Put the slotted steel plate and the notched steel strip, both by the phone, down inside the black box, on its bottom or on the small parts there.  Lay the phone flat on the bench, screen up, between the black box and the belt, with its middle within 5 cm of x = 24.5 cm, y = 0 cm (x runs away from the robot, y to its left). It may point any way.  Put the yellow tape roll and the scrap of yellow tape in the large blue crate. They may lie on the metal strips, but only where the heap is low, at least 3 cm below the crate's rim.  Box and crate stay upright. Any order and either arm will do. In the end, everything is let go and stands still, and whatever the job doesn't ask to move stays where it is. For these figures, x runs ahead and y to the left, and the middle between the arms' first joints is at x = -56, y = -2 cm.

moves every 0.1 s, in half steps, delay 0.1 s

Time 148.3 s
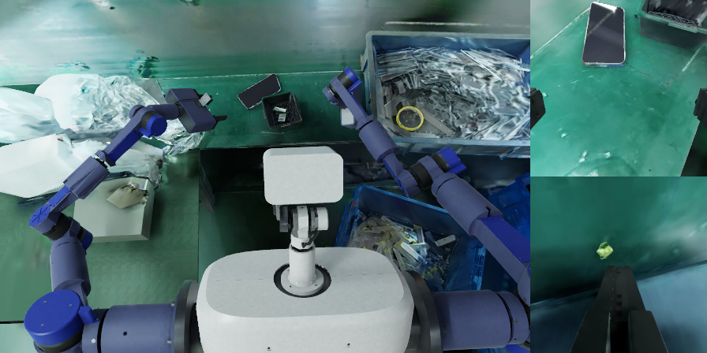C570 R581800422552580530495468595000e588720328 L457773408562565545559501419084e368727300

R502504500
R500506500
R500508500
R500508500
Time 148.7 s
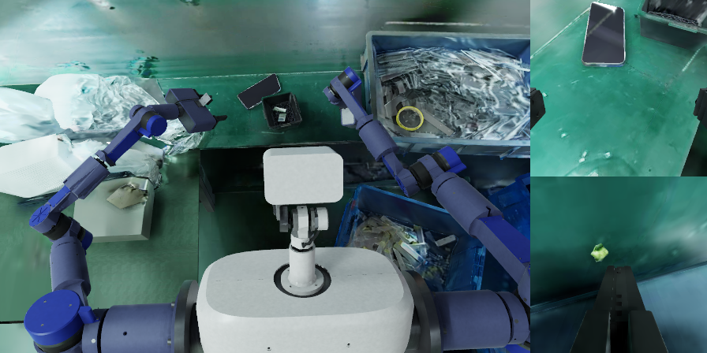C570 R581800423552580530495467594000e587719328 L457773408562565545559501419084e368727300

R500500500
R500500500
hold
R500500498
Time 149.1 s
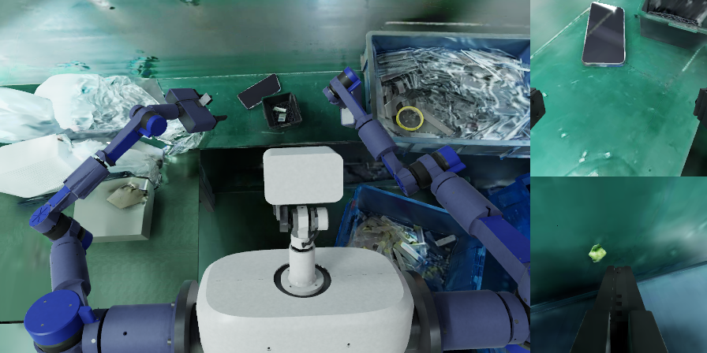C570 R581800423552580530495467594000e587719328 L457773408562565545559501419084e368727300

R500498498
hold
R496500498
R492500498
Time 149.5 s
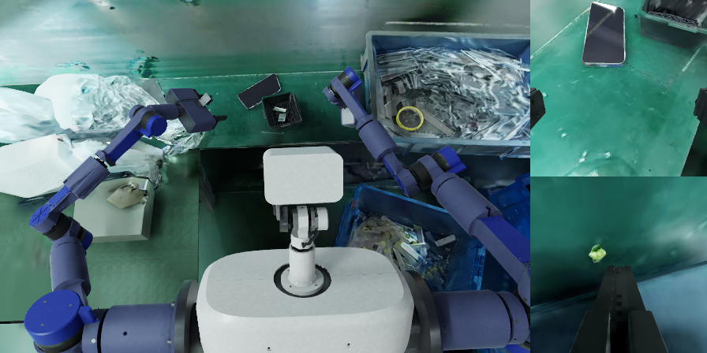C570 R581800423551580530496467594000e587719328 L457773408562565545559501419084e368727300

R482500497
R472500497
R466498496
R462500494
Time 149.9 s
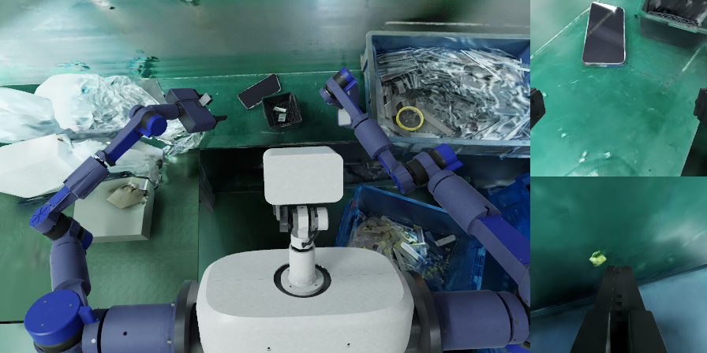C570 R578800422552580530495467594000e583715329 L457773408562565545559501419084e368727300

R466500494
R468498496
R486496499
R502496500
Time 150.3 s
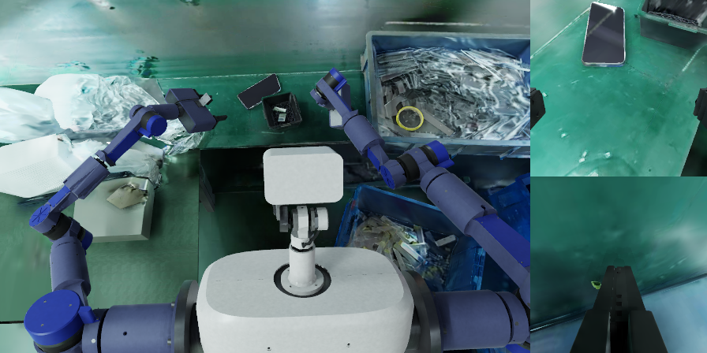C570 R572800421551580531495467594000e577709329 L457773408562565545559501419084e368727300

R502490502489504519500
R500490500491502524500
R502484500490502536500e591600485
R492502492479502551524
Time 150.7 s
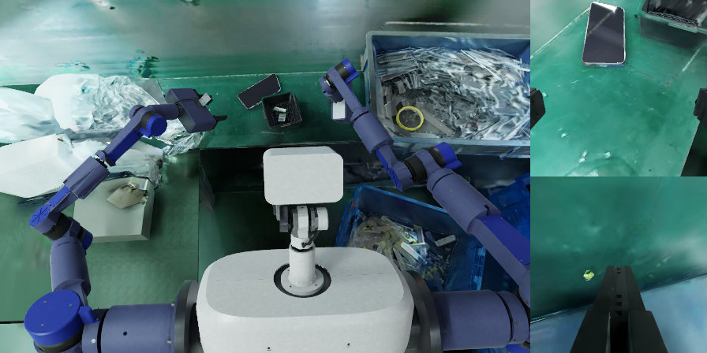C570 R570798421539589525501473596000e583714330 L457773408562565545559501419084e368727300

R488506499479506557524
R488506499479506553529
R492506498481504549515
R496500500491504528505
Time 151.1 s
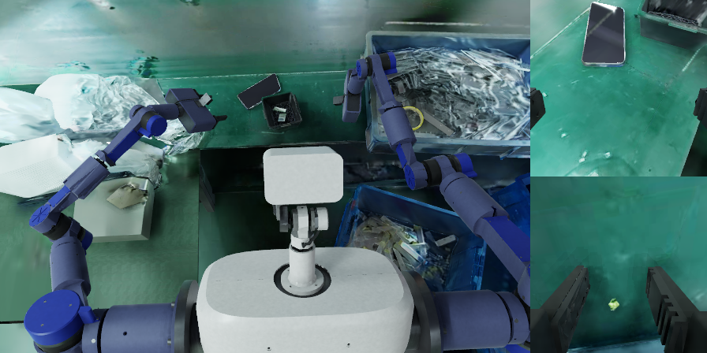C570 R567799420501600509510491599035e594719331 L457773408562565545559501419084e368727300

R502500502498502506500
hold
hold
hold
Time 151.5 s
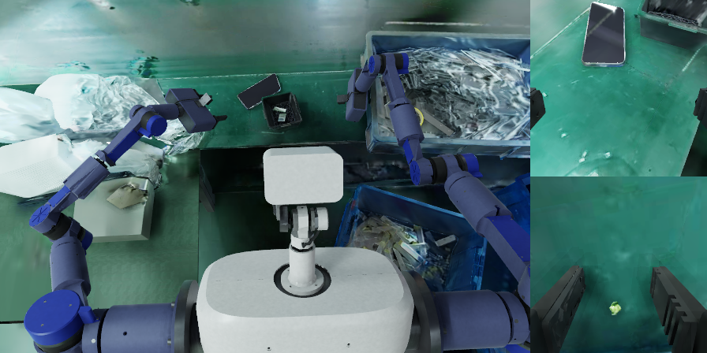C570 R568800420494600506512495599037e596718332 L457773408562565545559501419084e368727300

hold
R506500498500498496500
R508500498500498494500
R508500498500498494500
R506500498500498494500
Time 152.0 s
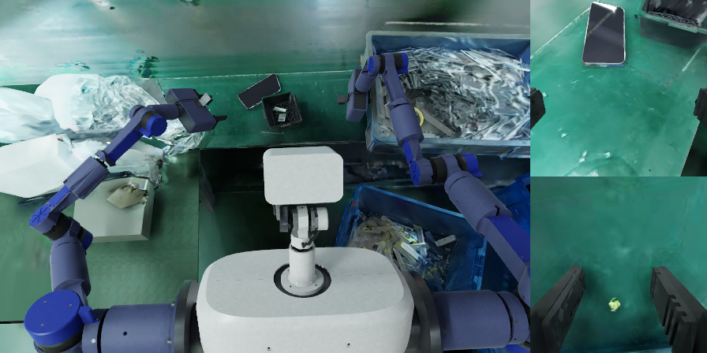C570 R569800420497600506511495599037e596718332 L457773408562565545559501419084e368727300

R506500500500496494492
R508502498500496494492
R510500499500496492500
R510500499500496492500
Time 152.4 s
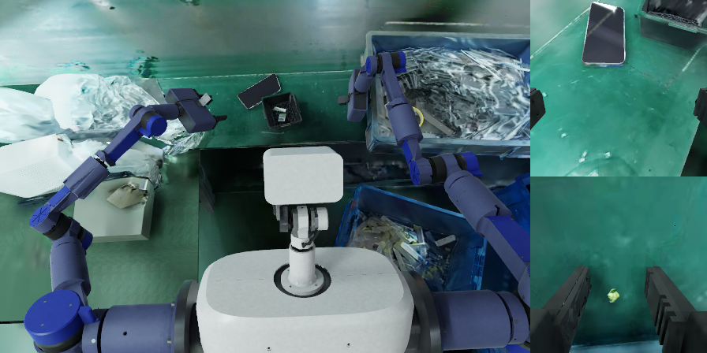C570 R571800420501600506508494599031e596717332 L457773408562565545559501419084e368727300

R506500498
R506502498500498496495
R508502498500498492495
R508500498500496492500
